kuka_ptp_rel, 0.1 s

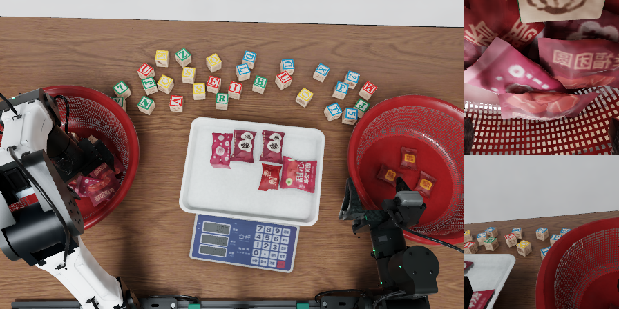R joints 3 0 2 -6 -1 5, 240 -237 186, 100 6 -7, 5 -100 -9, 100. L joints 23 116 82 -75 9 -16, 279 342 58, -24 -27 -93, 66 -75 5, 93. Camera 27 70 913, 35 -4 -94, -1 -100 4

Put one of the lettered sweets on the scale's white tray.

R: GRIP(100.4)
L: PTP_REL {A1 -0.10, A2 0.02, A3 -0.94, A4 0.49, A5 0.06, A6 0.09}
L: GRIP(94.2)
